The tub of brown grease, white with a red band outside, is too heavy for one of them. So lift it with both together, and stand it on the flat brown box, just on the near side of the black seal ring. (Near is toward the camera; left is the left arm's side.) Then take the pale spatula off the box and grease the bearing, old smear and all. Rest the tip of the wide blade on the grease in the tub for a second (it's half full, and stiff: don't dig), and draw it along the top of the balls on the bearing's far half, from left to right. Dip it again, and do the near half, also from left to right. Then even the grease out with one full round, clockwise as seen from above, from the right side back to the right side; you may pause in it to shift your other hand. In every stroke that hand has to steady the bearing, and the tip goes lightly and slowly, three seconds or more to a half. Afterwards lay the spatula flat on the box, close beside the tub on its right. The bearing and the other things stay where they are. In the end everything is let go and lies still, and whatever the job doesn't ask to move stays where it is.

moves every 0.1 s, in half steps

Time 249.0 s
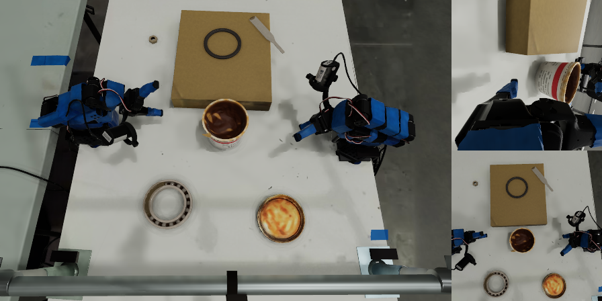C570 R548655320447584510573539556114 L465649331576564508436577496114

R494478500499502501493 L504486499500502500493
R487452501497506506493 L507472496501504501493
R465426501490512510477 L521456490503510506479
R446416500484518513481 L535450484504516507483
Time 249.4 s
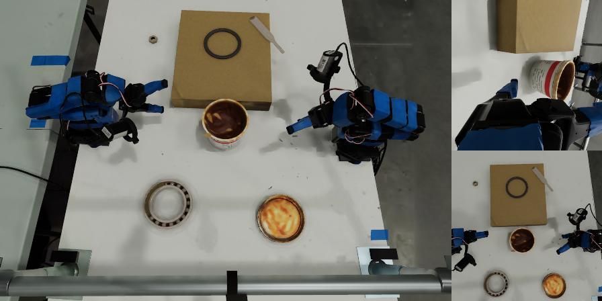C570 R544645320445583509575545548097 L468643330574567507433574498098

R435442500480520511472 L547462479506520511471
R429470500480522511482 L554474475506520511480
R449486500486516508489 L540486480506516508487
R458490500489514508484 L537492483506514506481
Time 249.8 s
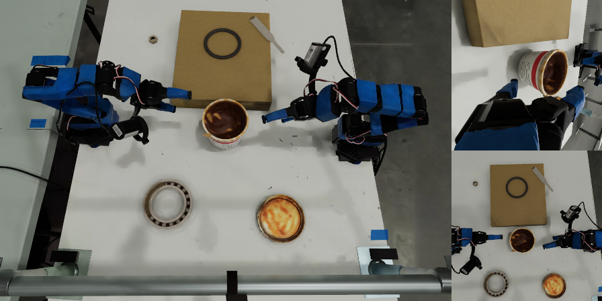C570 R532640319441580507578555532073 L477639327569572501428569508072

R456488501487516510486 L538492482506514506484
R459490501489514508490 L535494482504514507489
R465490501490512507500 L530496484503510506500
R479492501494506506500 L517498489503508503500
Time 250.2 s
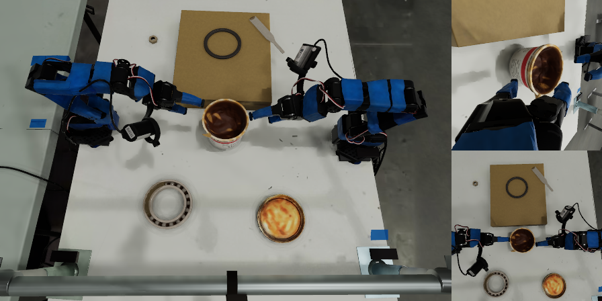C570 R525639319439579506578559521061 L483637325567574499426566514059

R483490503497504506490 L511498492503506503492
R482488501494506506491 L511498492501506501492
R479490501494508506494 L511498492501506501494
R482490501496506507500 L508500492503506503500
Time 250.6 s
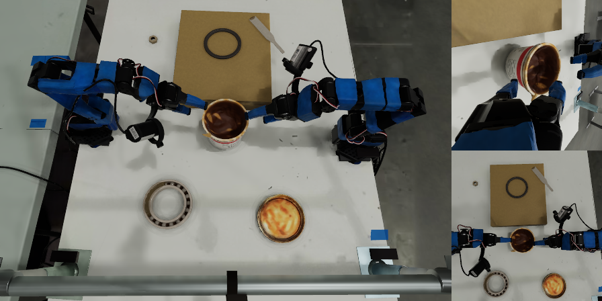C570 R522639319438578505578561515052 L485637324566575498426566516051

R483490503496506507500 L508500492503506503500
R482490501496506507500 L507500490503506503500
R484490501496504507500 L508500492501506501500
R490490501 L504500493
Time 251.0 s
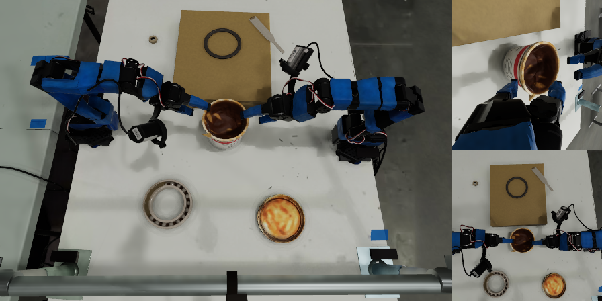C570 R519639319436577505577563511052 L487637324565576498426565517051

R494490503 L500500494
R497490503 L500500494
R497492503 L500500494
R497492503 L500500494
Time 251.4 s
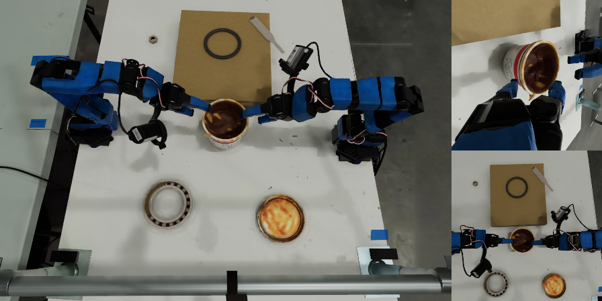C570 R519638319436577505577563511052 L487637323565576497426564518051

R496492501
R497492503
R499496501
hold
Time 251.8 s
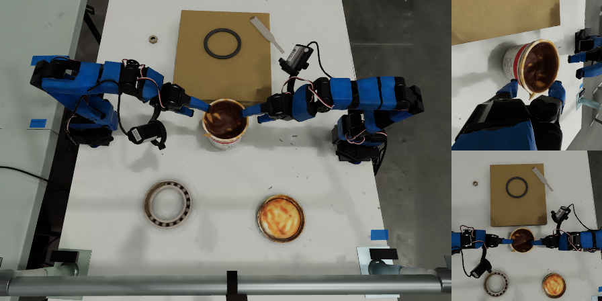C570 R519638319435576505576564511052 L487637323565576497426565519051

hold
R496514501 L506516500
R490530501 L511530500
R490544501 L511538500
R494544500499500493500 L506540500
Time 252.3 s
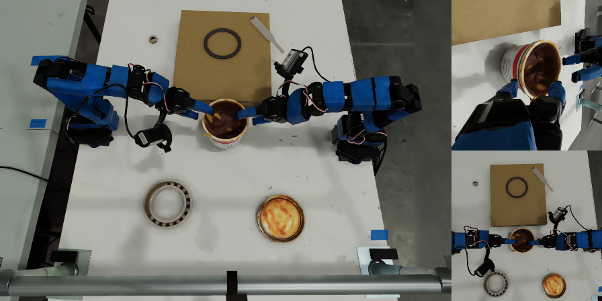C570 R516641319433574505574566511052 L489641323567575497427566519051

R497536500 L506534500
R499530501 L506528500
R499526501 L504522501
R497520500500500497491 L506516500500500503492
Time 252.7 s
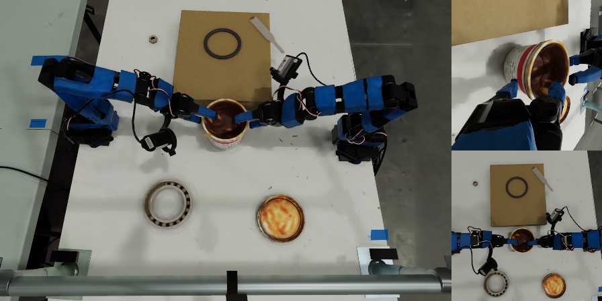C570 R515646319433574505574566511051 L491646323566575497426565519050

R493516501500500497491 L508510500500500503492
R492514500500500497494 L513508499500500500494
R490512501 L517504500
R490506501 L511504500
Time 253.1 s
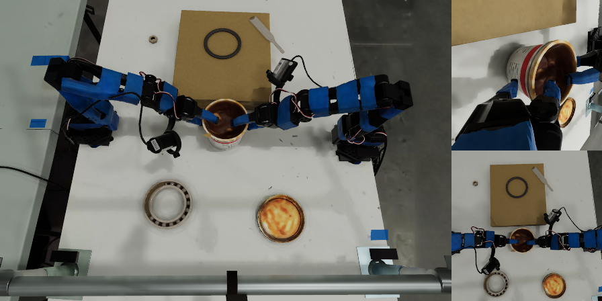C570 R513649320435576505576565511044 L492649323563577497424563519043

R496506501500500497460 L506502500500500497460
R500502500499500499460 L504498501500500497460
R500502500500500500468 L503498500499500499469
R500502500501500499480 L501498501500500497480
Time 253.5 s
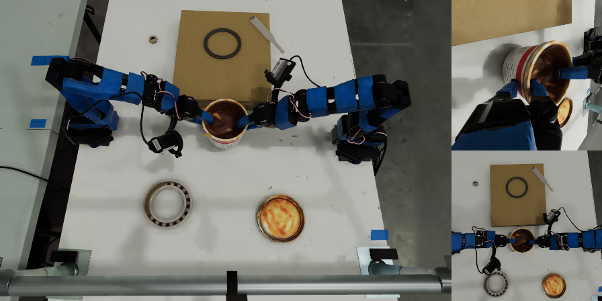C570 R512648320434575505575565511021 L493648322565576497426564519020

R501502499501500499480 L500502500500500500480
R501502499500500500480 L503498500500500497480
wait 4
R486456497501498513490 L514450497499500482490
R470412493503496525490 L525400494497502466490
R475406494501496521490 L510402496499502476490
R480402494501498518490 L504396496499502479490
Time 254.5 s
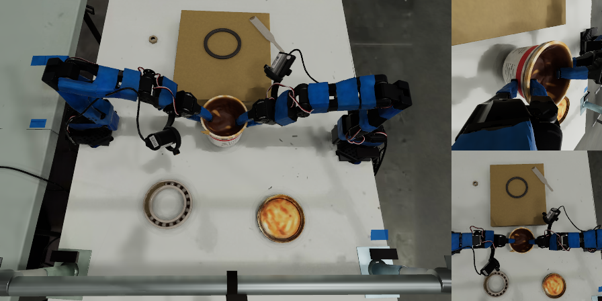C570 R512643320437577505577563510019 L492642322564577497425564519020

R482400499503498520490 L501394501499500482490
R483400503501500521490 L500394506500498480490
R484408524504506521490 L499404527500490477490
R482418547506514520490 L496416549503484477490
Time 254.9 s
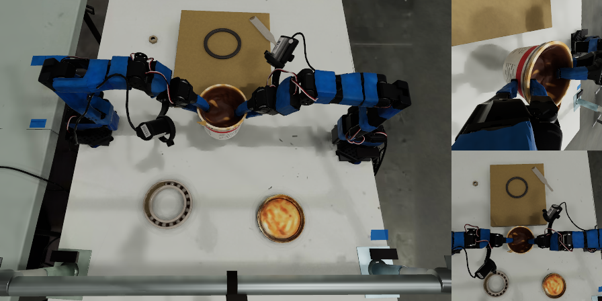C570 R510632321437578506578562509019 L491632325564577499424563518020

R480436568507520521490 L497434571504476479490
R479448578508522520490 L498448578506472480490
R484456552507516518490 L503456548504484482490
R484456549508514520484 L503456548506484480490
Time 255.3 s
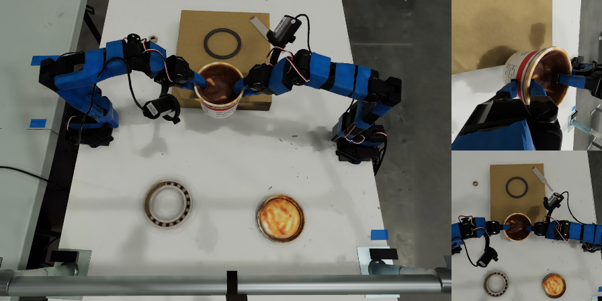C570 R509630334439578516579562500016 L490629336563577510422562509018

R483456562510516518484 L503458565507478482490
R483456551508514520485 L504456552506482480490
R483456548510512518490 L504456552506480480490
R482454561510514518490 L503454568509476480490
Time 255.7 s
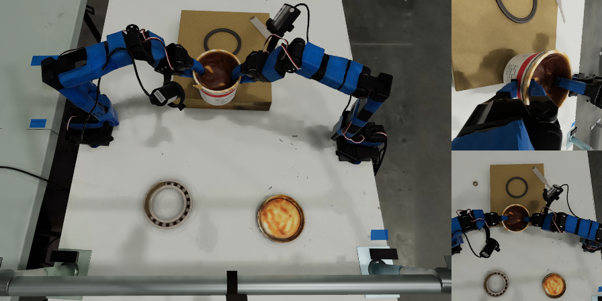C570 R508631344442578523580560495015 L488630347560578519421561502017

R484454549511512520490 L504456552509482480490
R483462548511512520490 L506460542507484479490
R483466551511512520490 L507466550509482480490
R489480537507510516490 L506480540507486482490
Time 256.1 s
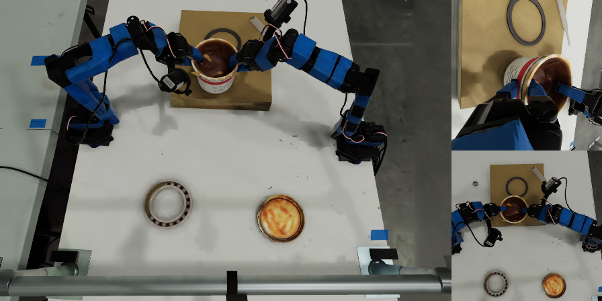C570 R507633352445578528579560490015 L487632356557578525420560494017

R496492518506504511490 L504488521507492484490
R496496507506502511490 L501494510504496487490
R497496506504502510490 L501492507503496489490
R499496504504502507490 L503492506503496489490
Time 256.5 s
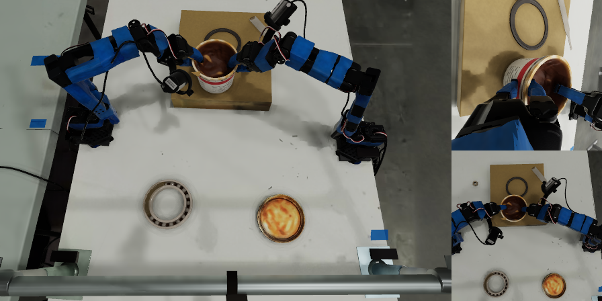C570 R506635353443577529578561489016 L487634357558577527421561494018

R499492504504502507514 L501488504503496492514
R499490504503502506508 L501486504503498492505
R501490504501502504534 L497488506501496493532
R506490503501502504527 L494488503500496494526
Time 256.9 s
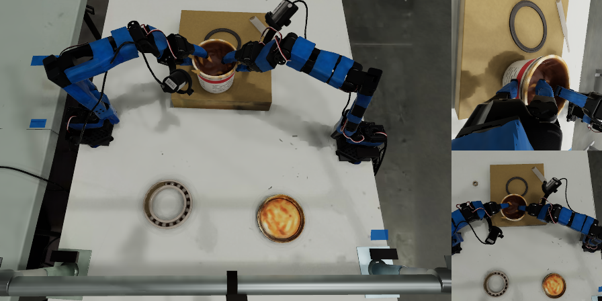C570 R507635354442576530577563489039 L487634358559575529423563493039

R516480501501504504525 L484478501500496494524
R523470500501504504510 L475470503501494496510
R517480500500504503505 L480480503499494499505
R510494504 L489496503
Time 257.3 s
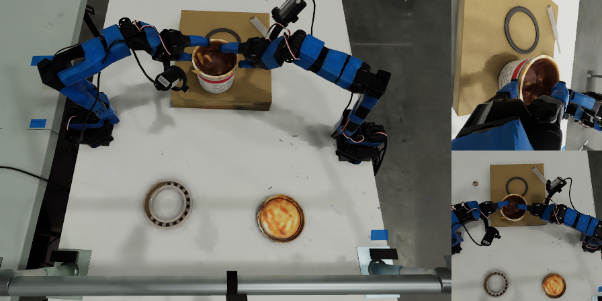C570 R508630353439573532574566490056 L486629357563572531426567494055

R507500504 L492500503
R504498504 L492500503
R504498504 L493500501
R504500504 L493500501
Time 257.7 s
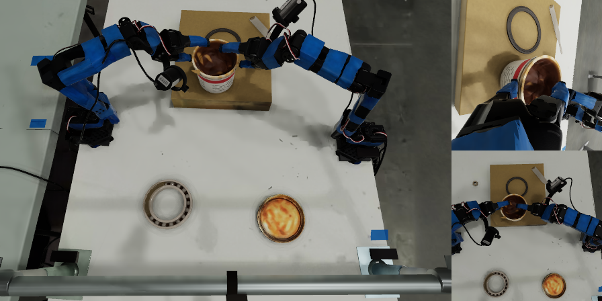C570 R509630354440573532575566490056 L485629357561573531425566493055

L494498503
hold
hold
hold
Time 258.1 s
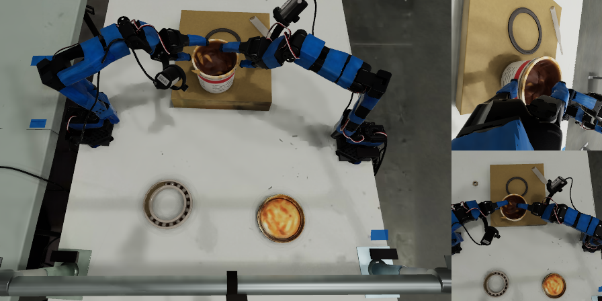C570 R509630354440573532575566489056 L485629358561573531425566492055

hold
R517500500499502499500 L479504499499496504500
R531502500497506497500 L459508499496492507500
R547506504497512500500 L455510474486490506494
R557510509499516501500 L459514448477492503494
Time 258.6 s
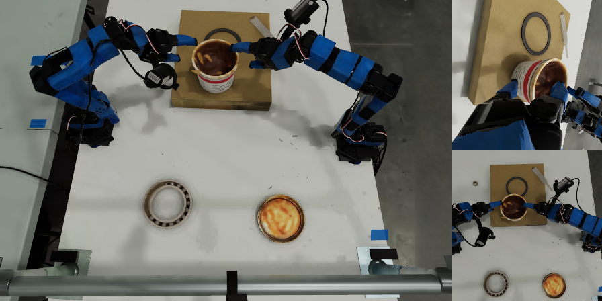C570 R516631354443575534575564483056 L477629355558575531426564482053

R547504510501514504500 L472508449482496499495
R534504514501516510495 L486506441482504499490
R531508517500518511495 L493504428477506497491
R533510518501518510500 L497504426477508497494
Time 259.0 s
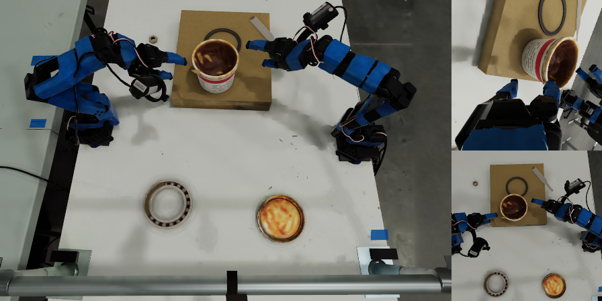C570 R524633357444572541569568475053 L474629343560578519428563472042

R528508520503518511495 L497504426477510500490
R528508520504518513500 L494504424476512501491
R525508520503516511500 L496504428477512500493
R525508520503518511500 L494508426477514503490
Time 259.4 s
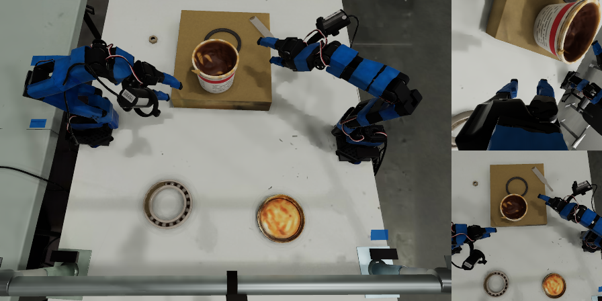C570 R529634362444566550559574468048 L473629329562579503427558465032

R527508521504518513500 L493510422477514506492
R527508518503516511500 L492510429479514507495
R527510518503518511493 L493514431482512510493
R528510523506520514493 L493518425480512511493
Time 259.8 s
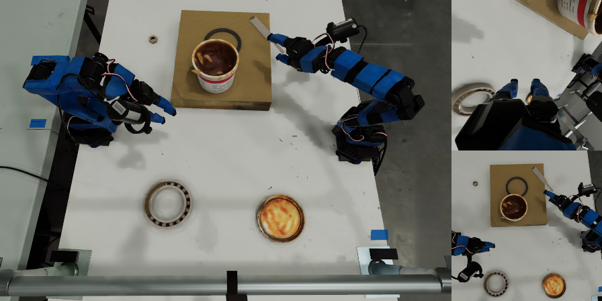C570 R535636366445560559547580463044 L472630315559579486423550460022

R524508518504516510495 L494516438486512508495
R527510518506516511495 L493520439486510511495
R531512523507520516500 L493526431484508516500
R524514516504516510500 L494522446490508513500
